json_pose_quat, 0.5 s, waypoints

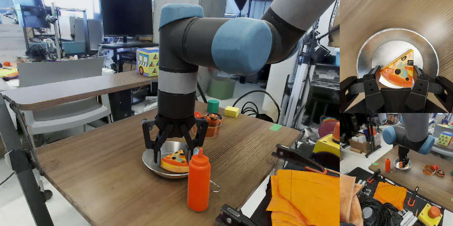R 526 66 24, 0 0 -100, -63 -78 0, 55. Camera 245 400 302, 62 -70 -37, -74 -67 4
{"arm": {"position": [0.526, 0.066, 0.024], "rotation": [0.002, -0.943, 0.332, 0.001], "gripper": 0.055}}

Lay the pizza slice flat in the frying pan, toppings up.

{"arm": {"position": [0.525, 0.066, 0.024], "gripper": 0.067}}
